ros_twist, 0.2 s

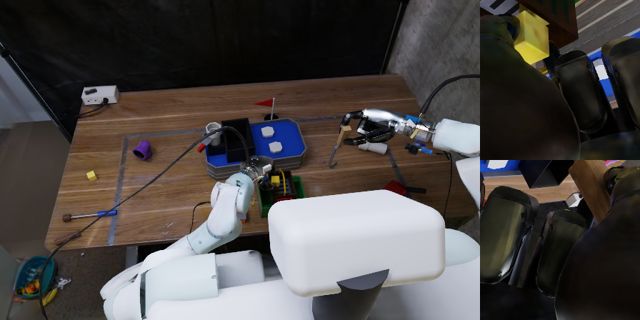R 399 -211 336, -6 91 -40, -100 -5 4, 15, tips 38 -145 240, 38 -168 240, 32 -137 143, 51 -142 133, 63 -144 118. L 404 -32 137, 1 -35 -94, 100 1 0, 20, tips -39 151 233, -41 183 234, -17 148 143, 1 155 132, 19 160 122. Camera -149 142 1039, 58 -7 -81, -12 -99 0

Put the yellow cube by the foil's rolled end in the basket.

right_twist: {linear: {x: 0.000, y: 0.000, z: 0.000}, angular: {x: 0.00, y: 0.00, z: 0.00}}
right_gripper: {position: 0.000}
right_thumb: {thumb_x: 0.000, thumb_y: 0.000, thumb_z: 0.000}
right_index: {index_x: 0.000, index_y: 0.000, index_z: 0.000}
right_middle: {middle_x: 0.000, middle_y: 0.000, middle_z: 0.000}
right_ring: {ring_x: 0.000, ring_y: 0.000, ring_z: 0.000}
right_little: {little_x: 0.000, little_y: 0.000, little_z: 0.000}
left_twist: {linear: {x: 0.000, y: -0.013, z: -0.026}, angular: {x: 0.00, y: 0.00, z: 0.00}}
left_gripper: {position: 0.000}
left_thumb: {thumb_x: 0.000, thumb_y: 0.000, thumb_z: 0.000}
left_index: {index_x: 0.000, index_y: 0.000, index_z: 0.000}
left_middle: {middle_x: 0.000, middle_y: 0.000, middle_z: 0.000}
left_ring: {ring_x: 0.000, ring_y: 0.000, ring_z: 0.000}
left_little: {little_x: 0.000, little_y: 0.000, little_z: 0.000}
